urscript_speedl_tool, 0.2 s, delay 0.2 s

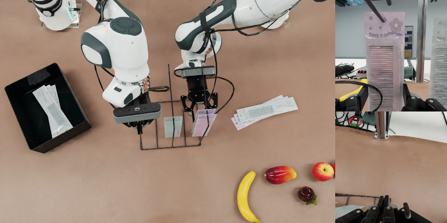R -96 770 217, 0 90 -44, -98 -8 -17, 6. L 119 877 286, 9 0 -100, -100 0 -9, 61. Camera 1052, -1 94 34, 100 1 0

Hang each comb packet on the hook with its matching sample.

speedl(in_tool([0.000, 0.000, 0.000, 0.00, 0.00, 0.00]), a=5) # right
rq_move(255) # right
speedl(in_tool([-0.001, -0.002, 0.000, 0.00, 0.00, 0.00]), a=5) # left
rq_move(110) # left
